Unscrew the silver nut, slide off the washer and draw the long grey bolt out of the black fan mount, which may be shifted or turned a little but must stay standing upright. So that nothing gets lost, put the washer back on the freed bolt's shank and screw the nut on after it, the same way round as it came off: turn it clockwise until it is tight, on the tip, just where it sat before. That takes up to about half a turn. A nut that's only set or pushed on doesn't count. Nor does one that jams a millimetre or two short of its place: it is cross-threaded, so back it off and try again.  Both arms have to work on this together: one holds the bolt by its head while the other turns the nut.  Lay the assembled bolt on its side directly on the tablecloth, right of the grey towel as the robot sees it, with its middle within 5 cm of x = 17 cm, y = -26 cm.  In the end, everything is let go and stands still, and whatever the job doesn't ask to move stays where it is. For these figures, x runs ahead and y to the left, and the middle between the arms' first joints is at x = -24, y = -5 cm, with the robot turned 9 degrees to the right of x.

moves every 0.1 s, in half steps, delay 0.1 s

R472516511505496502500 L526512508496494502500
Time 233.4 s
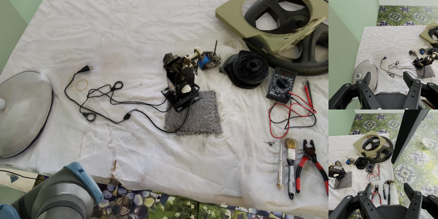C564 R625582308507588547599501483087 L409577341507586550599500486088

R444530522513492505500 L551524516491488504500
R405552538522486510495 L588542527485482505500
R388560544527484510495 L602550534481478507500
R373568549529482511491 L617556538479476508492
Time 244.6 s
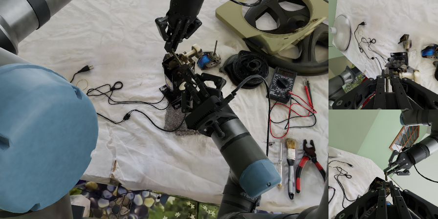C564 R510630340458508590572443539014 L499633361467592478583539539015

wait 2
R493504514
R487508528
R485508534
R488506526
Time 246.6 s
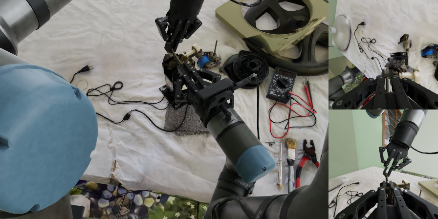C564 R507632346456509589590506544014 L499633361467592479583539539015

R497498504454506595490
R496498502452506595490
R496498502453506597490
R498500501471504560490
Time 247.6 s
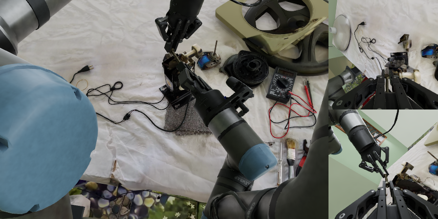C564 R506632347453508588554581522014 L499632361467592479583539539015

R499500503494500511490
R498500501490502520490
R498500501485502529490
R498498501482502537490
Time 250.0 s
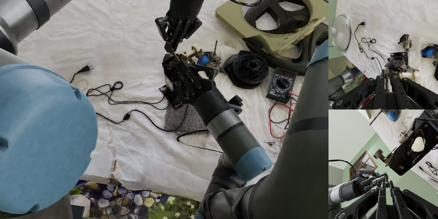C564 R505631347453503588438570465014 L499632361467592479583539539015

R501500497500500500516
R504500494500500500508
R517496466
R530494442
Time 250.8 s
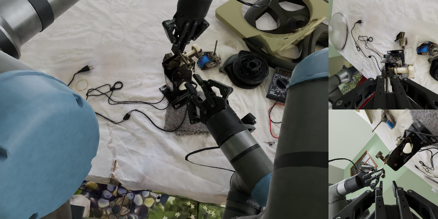C564 R513632333453503588438570465029 L506633358471594481585535540015

R518524463 L642488454514498478490
R511516477 L640494454512498479490
R504508494 L633520458513498481490
R503504496 L627544460511498481490
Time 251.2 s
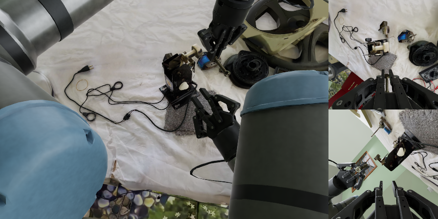C564 R516636326453503588438570465029 L531631350483598488588520543015

L594588469509498487490
L565616478507500490490
L528638489
L513642494
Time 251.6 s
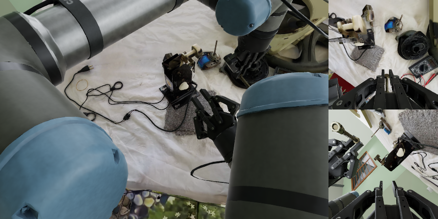C564 R516636326453503588438570465029 L547648345491599494589510545015

L501636497
L499626498
L500600500
L500582500
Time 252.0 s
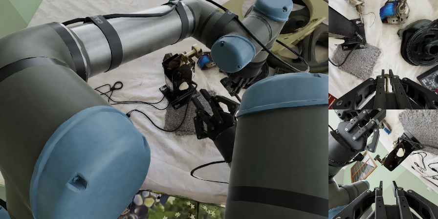C564 R516636326453503588438570465029 L548672345492599494589510545015

L502548499
L500528500
L500510500
L500510500
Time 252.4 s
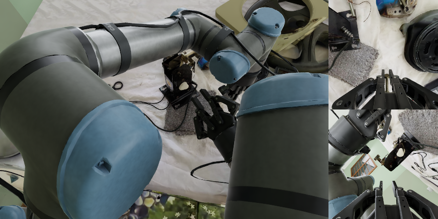C564 R516636326453503588438570465029 L548681345492599494589510545015

L502504499
hold
hold
hold
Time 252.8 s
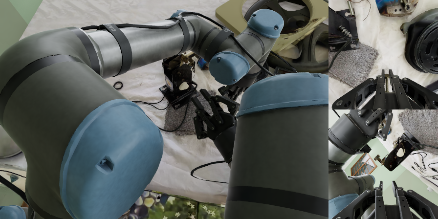C564 R516636326453503588438570465029 L548682345492599494589510545015

L500500500500500500521
L500500500500500500521
L500500500500500500521
L500500500500500500512
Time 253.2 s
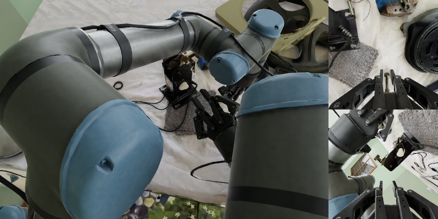C564 R516636326453503588438570465029 L548682345492599494589510545030

L500466500
L500434500
L501406502
L501404502
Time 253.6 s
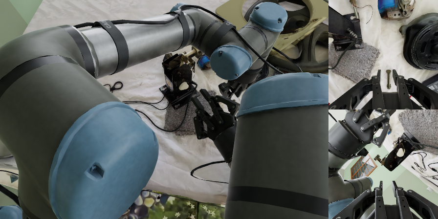C564 R516636326453503588438570465029 L548675345492599494589510545036

L501404502
L500406500
L500440500
L500472500
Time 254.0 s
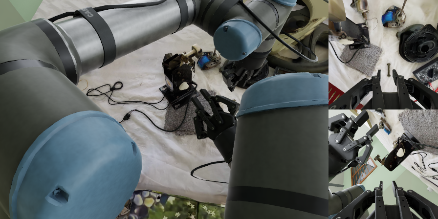C564 R516636326453503588438570465029 L548659345492599494589510545036

L500496500
L500496500
hold
hold
hold
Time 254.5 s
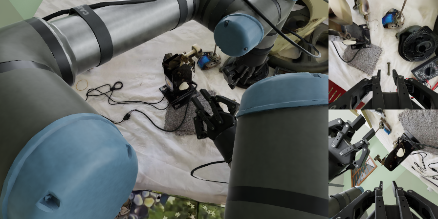C564 R516636326453503588438570465029 L548657345492599494589510545036

hold
hold
hold
hold
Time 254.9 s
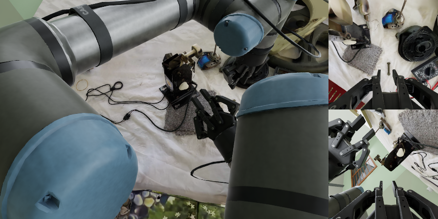C564 R516636326453503588438570465029 L548657345492599494589510545036

hold
hold
hold
hold
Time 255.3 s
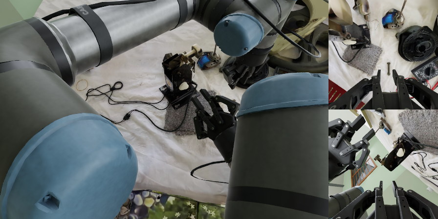C564 R516636326453503588438570465029 L548657345492599494589510545036

hold
hold
hold
hold
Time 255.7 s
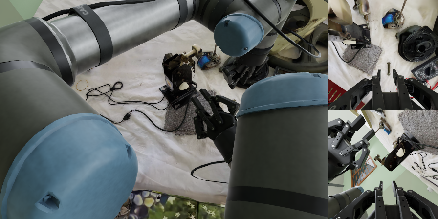C564 R516636326453503588438570465029 L548657345492599494589510545036

done
